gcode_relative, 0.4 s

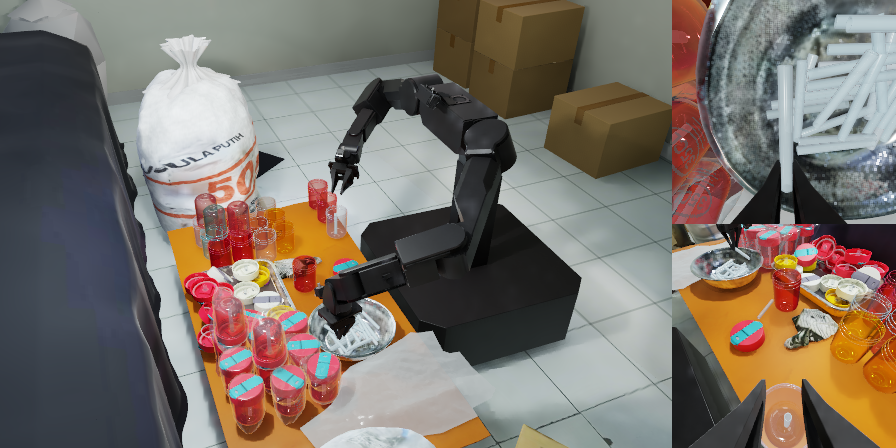R 301 -194 183, 55 70 -46, 79 -61 0, 27. L 493 347 81, 0 1 -100, -96 -26 0, 8. Camera 920 1478 1268, -28 -77 -56, -94 35 0

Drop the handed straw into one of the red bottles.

T1 G91 G1 X0.0 Y0.0 Z0.0 A0.0 B0.0 C0.0 S28.3
T2 G91 G1 X0.1 Y-0.4 Z0.5 A0.0 B0.0 C0.0 S6.6
